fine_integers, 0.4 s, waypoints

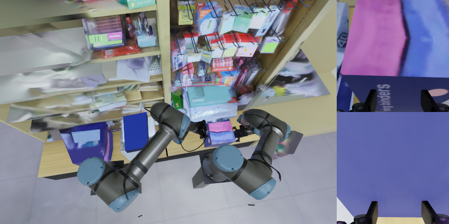R 344 -587 284, 0 88 -48, 100 1 0, 60. L 343 -370 434, -2 -67 -74, -100 3 0, 60. Camera -154 -39 1804, 47 -2 -88, -9 -100 -2
34364,-58704,28356,-15563,-15732,-9318,6019,34318,-37036,43436,17649,-18178,6768,6039

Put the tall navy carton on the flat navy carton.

34374,-58805,28483,-15573,-15746,-9304,6023,34399,-35800,41698,17706,-18239,6682,6024
